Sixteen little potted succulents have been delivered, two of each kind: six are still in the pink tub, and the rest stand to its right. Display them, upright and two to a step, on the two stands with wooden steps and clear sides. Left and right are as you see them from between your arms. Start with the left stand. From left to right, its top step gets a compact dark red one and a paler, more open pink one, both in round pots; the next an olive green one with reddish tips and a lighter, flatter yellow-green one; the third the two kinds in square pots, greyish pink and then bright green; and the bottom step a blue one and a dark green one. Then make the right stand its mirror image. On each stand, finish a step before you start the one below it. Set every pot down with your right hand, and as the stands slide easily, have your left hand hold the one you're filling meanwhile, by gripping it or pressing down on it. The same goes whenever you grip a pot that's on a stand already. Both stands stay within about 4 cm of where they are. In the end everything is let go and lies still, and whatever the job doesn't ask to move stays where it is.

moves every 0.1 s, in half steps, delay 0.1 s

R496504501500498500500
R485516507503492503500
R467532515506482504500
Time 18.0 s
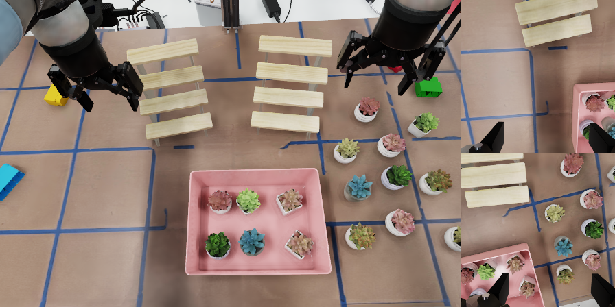C566 R561615329500599488597497477087 L441622327504599486600495496088

R444554522511468509500
R421576528516456511500
R398598529520442515500
R377614528524432515500
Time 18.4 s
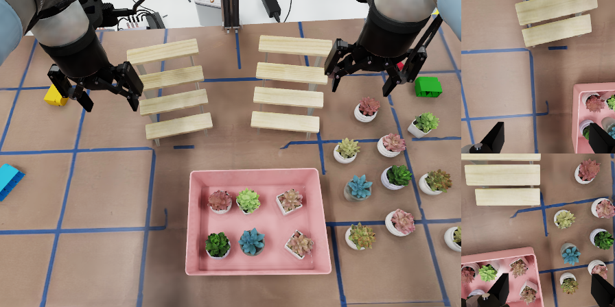C566 R556621332498600492599501488087 L441622327504599486600495496088

R357628520528422516500
R341636508531412517500
R329642491535406518500
R321642473538400519500
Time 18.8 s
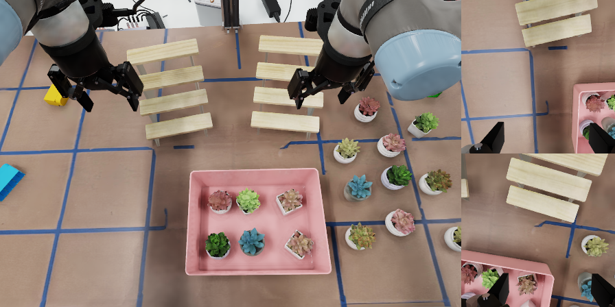C566 R539635335492600502598507520087 L441622327504599486600495496088

R318640452540396519500
R320634433542396518500
R325624414544396517500
R334612397545398517500
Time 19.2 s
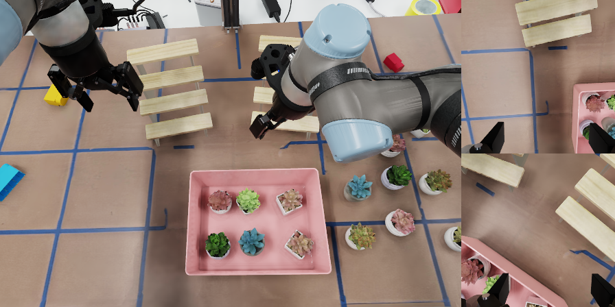C566 R518652330481597512580508559087 L441622327504599486600495496088

R348600384545402515500
R365586376542408513500
R381572375542414512500
R399558379537424511500
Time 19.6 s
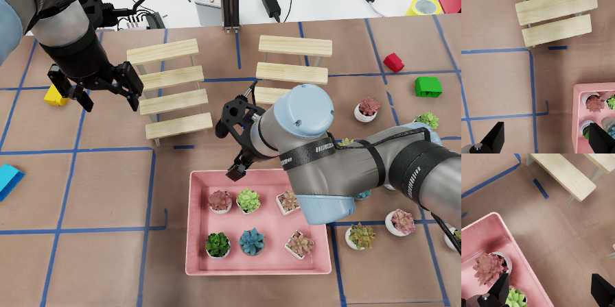C566 R499665317468593519549498587087 L441622327504599486600495496088

R420546390533436510500
R438534409528448508500
R457522432521462506500
R472514454513476502500
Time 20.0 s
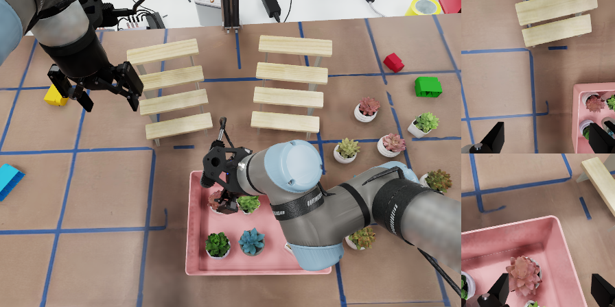C566 R489671304459588522523487596087 L441622327504599486600495496088

R485508473507486502500
R493504485503492501500
R496502493
hold
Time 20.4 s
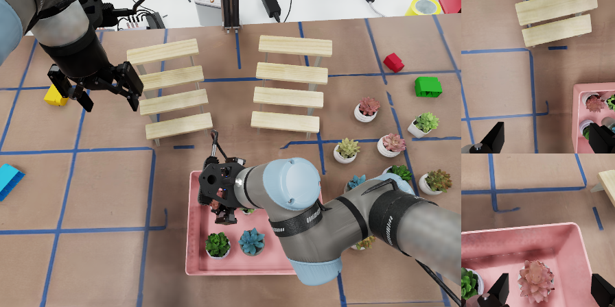C566 R486672300456587522516483597087 L441622327504599486600495496088

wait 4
L501502502
L501504508501504496500
L501508516499510492500
L502514527500516487500
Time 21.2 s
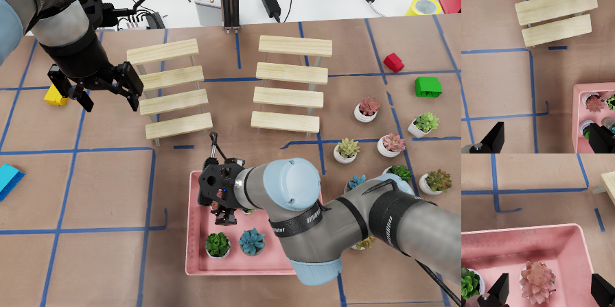C566 R486672300456587522515483597087 L441622327505599486600495495088

L502520539500524481500
L502526552503530476500
L502532563505536471500
L501536573508542466500
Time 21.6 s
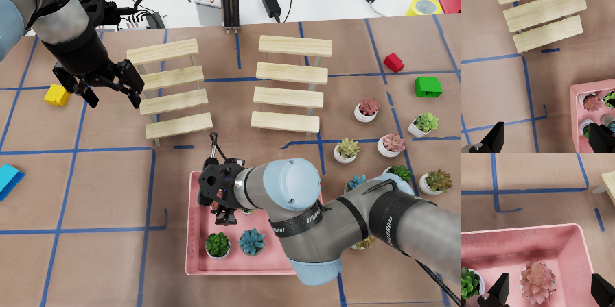C566 R486672300456587522515483597087 L442625331510598486598488486088

L500540582510546461500
L496542592513550458500
L493544599519552456500
L486546606525554454500
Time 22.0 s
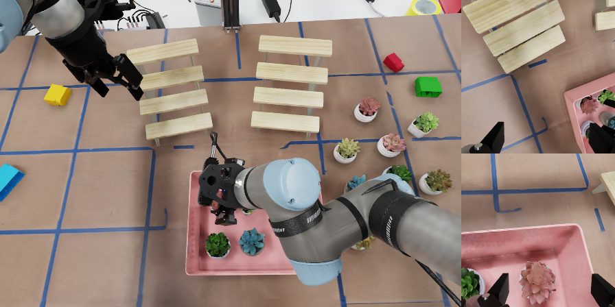C566 R486672300456587522515483597087 L442629340523596486591474468088

L482546611531556452500
L475546616534556451500
L469546617539556451500
L463546617543554452500
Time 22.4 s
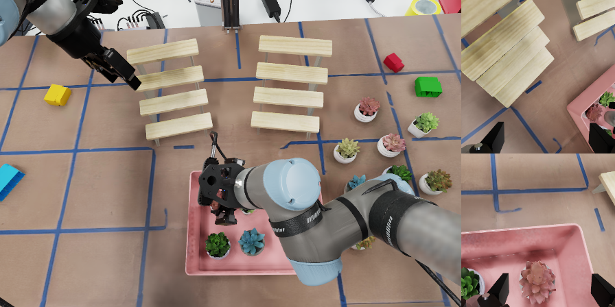C566 R486672300456587522515483597087 L440635353539592489574462445088

L456544617548552455500
L450542617553550457500
L444540613556546460500
L441538608557542462500
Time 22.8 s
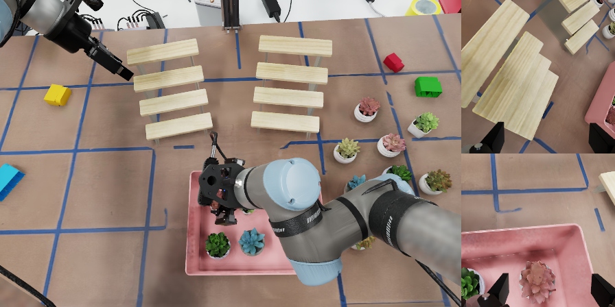C566 R486672300456587522515483597087 L436641367554584496552462423088

L439536602558538466500
L438532594557534469500
L440530587555530474500
L441526576551526477500
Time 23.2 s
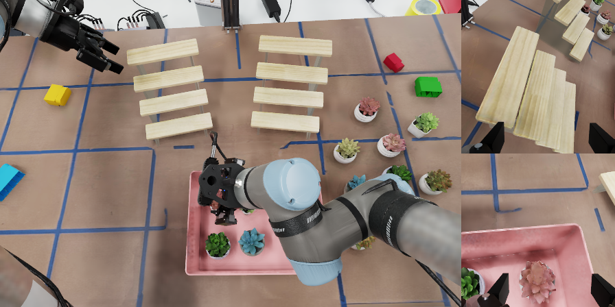C566 R486672300456587522515483597087 L429645379566575504533476409088

L446522566547522483500
L451518556539518485500
L460514545532514489500
L471510533523510493500
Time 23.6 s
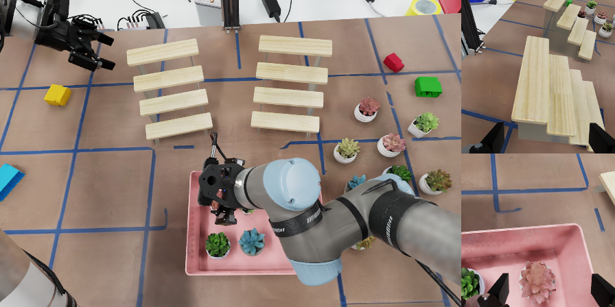C566 R486672300456587522515483597087 L423648387573567511522492403088

L480506521515506495500
L487504513510502497500
L492502507
L495502504
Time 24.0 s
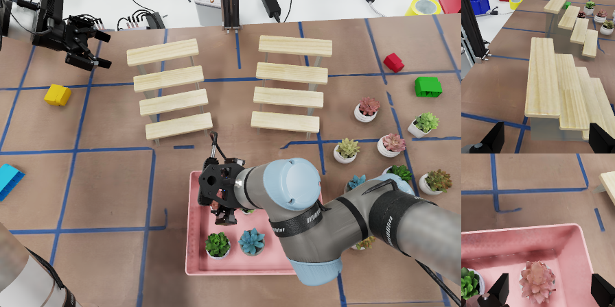C566 R486672300456587522515483597087 L420649390575565514519499402088

L496502501
hold
hold
hold
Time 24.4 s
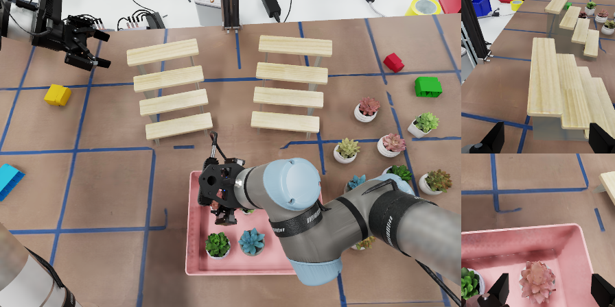C566 R486672300456587522515483597087 L420649391575564515519500402088

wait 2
R500512500500500500488 L504504501500500500492
R500524500500500500488 L509506501500500500492
R501536502500500500488 L513510502500502500492
R500544500 L518512503
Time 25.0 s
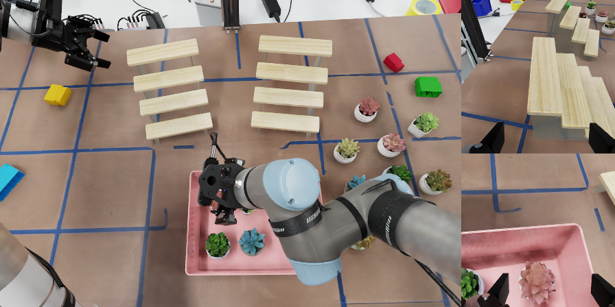C566 R486673300456587522515483597084 L420649391575564515519500402086

R500550500500500500495 L521512501498502501495
R500550500 L522514503
R500550500 L521512501
R500542500 L518512503
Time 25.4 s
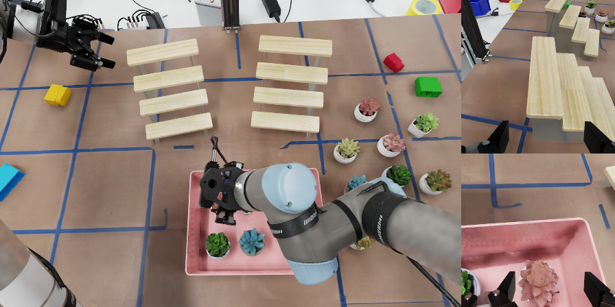C566 R486679300456587522515483597075 L422651391575564514519500402080

R502540499 L517512501
R502538499 L515512501
R501536497 L515512501
R501534497 L515510501
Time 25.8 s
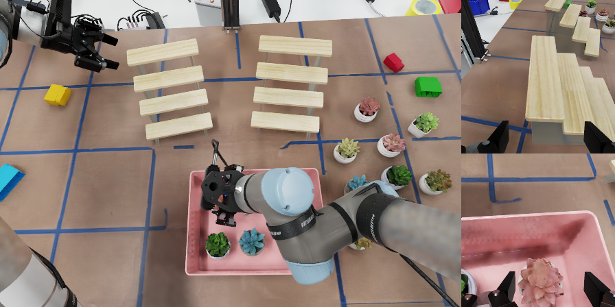C566 R486683300456587522515483597075 L423652391575564514519500402080

R501532497 L516510503
R501530497 L515508501
R501526497 L513508502
R501524497 L513508502
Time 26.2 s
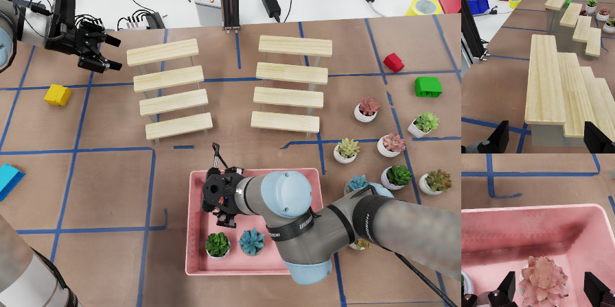C566 R486687300456587522515483597075 L425653392575564514519500402080

R499522498 L511506503
R499520498 L511506503
R499518498 L511506501
R501518497 L511504501
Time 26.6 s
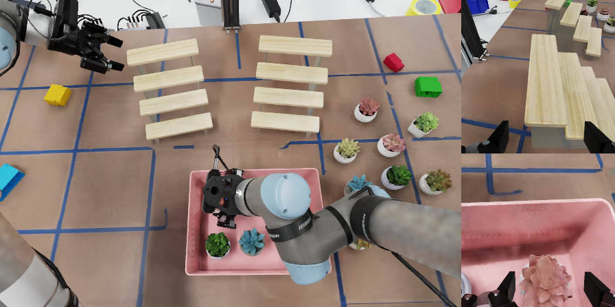C566 R486689300456587522515483597075 L426654392575564514519500402080

R501516497 L509504501
R501514497 L509504501
R501514497 L509504501
R501512497 L508504499
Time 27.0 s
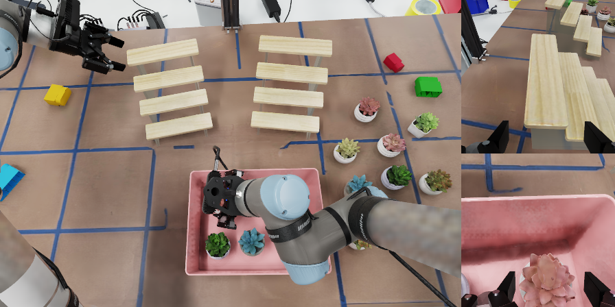C566 R486691300456587522515483597075 L426655392575564514519500402080

R501512497 L506504500
R501512497 L506502500
R501512497 L506502500
R499510498 L506502500
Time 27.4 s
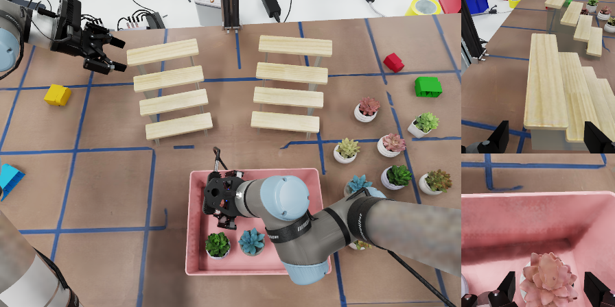C566 R486692300456587522515483597075 L427655392575564514519500402080

R499510498 L506502500
R499510498 L506502500
R501510497 L506504500
R502510499 L504504501
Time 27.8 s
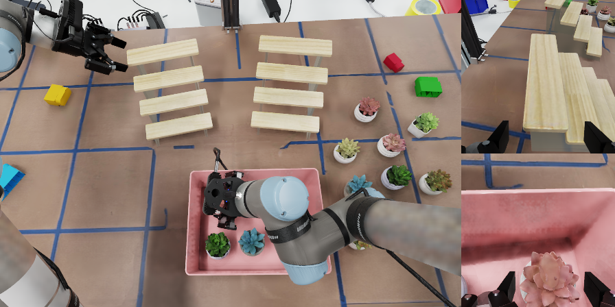C566 R486693300456587522515483597075 L428656392575564514518500402080

R501510497 L504504501
R501508497500500500460 L503502501500500500460
R501506497500500500460 L503502501500500500460
R501504497500500500460 L501500502500500500460
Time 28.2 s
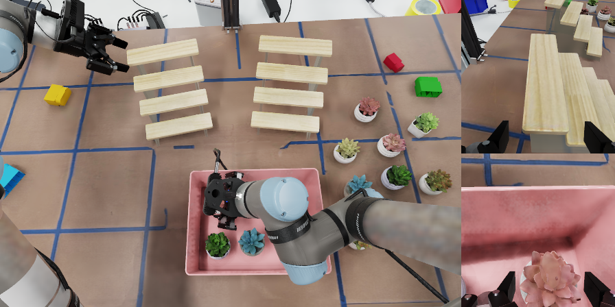C566 R486694300456587522515483597075 L428656392575564514518500402080

hold
R499502498500500500460 L498500501502500499460
R499502498499500498460 L498500501502500499460
R500502500499500498460 L498500501502500499460
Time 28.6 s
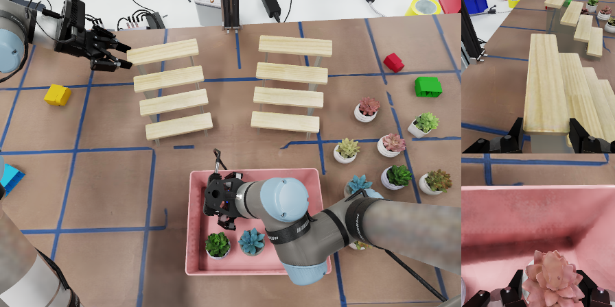C566 R486694300455587522515483597059 L429656392575564514518500402052

R500502500499500498460 L498500501500500500460
R500502500 L497500499500500500460
R502502499
hold
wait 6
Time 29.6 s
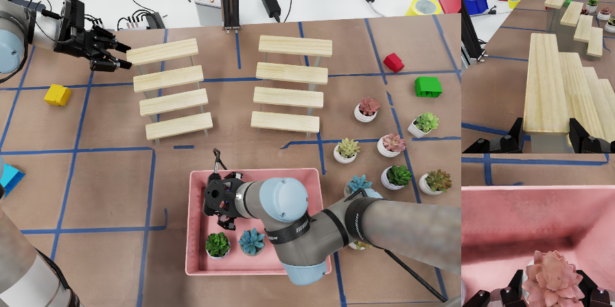C566 R486694300456587522515483597059 L428656392575564514518500402052

R501478497
R501452497
R500406500
R497366503
R487342523
R478332543
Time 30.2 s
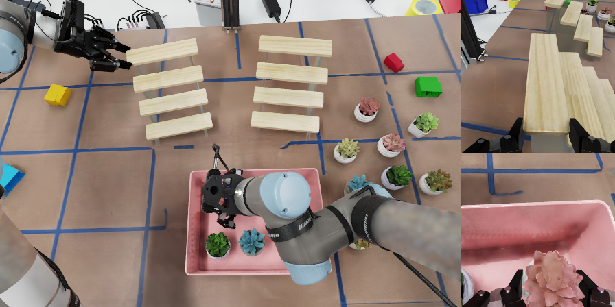C566 R486685300456587522515483597059 L428656392575564514518500402052

R462340571
R466380564
R457390581
R451396596
